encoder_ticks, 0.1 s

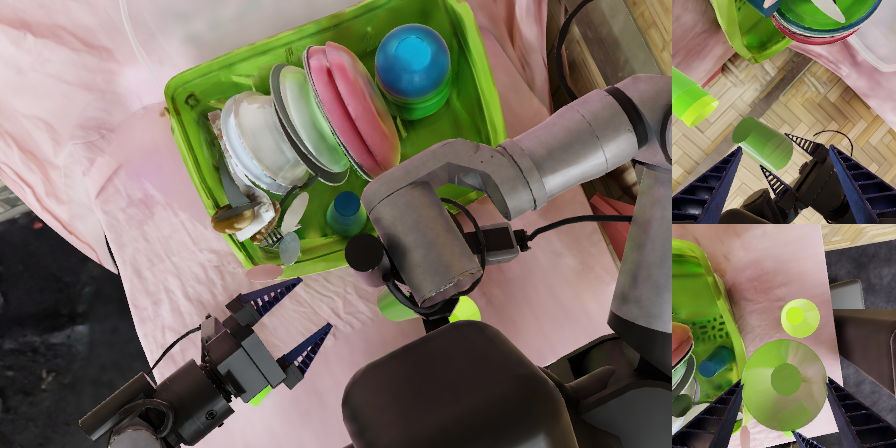R joints -117 -63 75 -128 -120 91 104, 214 -122 302, -9 -19 -98, -98 22 4, 76. L joints 8 43 -9 -129 114 48 30, 260 23 258, 27 -96 -11, 71 12 69, 88. Camera 134 48 1278, 20 -10 -97, -44 -90 0
718,1332,2897,597,680,3080,3236,76,2136,2539,1941,580,3345,2590,2385,88

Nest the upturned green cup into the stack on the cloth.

705,1361,2907,614,674,3102,3244,59,2136,2539,1941,580,3345,2590,2385,88
